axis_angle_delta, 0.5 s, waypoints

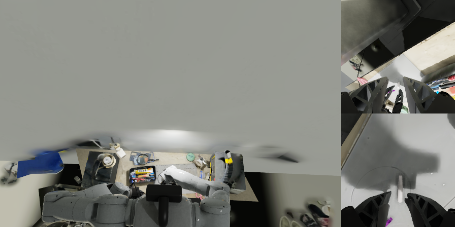R 246 -34 30, 5 -5 -100, 77 64 1, 26. L 130 140 116, 9 -57 -82, 66 65 -38, 22. Camera -27 -20 1485, 50 1 -87, 4 -100 1

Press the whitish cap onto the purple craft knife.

right position: 0.2 0.0 -1.7; rotation: -0.96 -0.25 0.10 0.2; gripper: 2.6
left position: 0.0 0.0 0.0; gripper: 2.2
